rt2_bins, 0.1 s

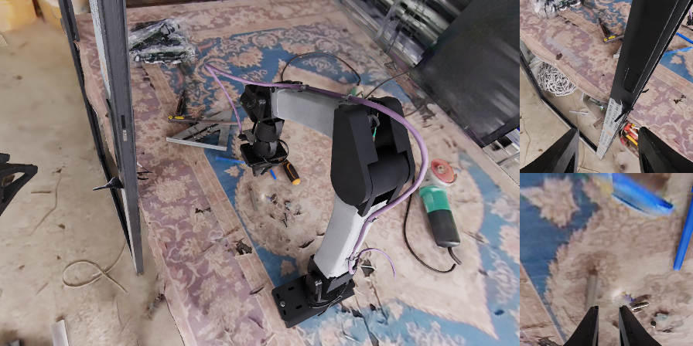R 315 -231 71, -13 0 -99, 1 -100 0, 13. L 310 198 297, 60 -56 -57, -68 -74 2, 38. Camera 22 23 675, 40 -36 -84, -38 -90 20

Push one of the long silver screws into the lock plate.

0 122 124 127 128 131 125 222 128 128 128 128 128 128 147
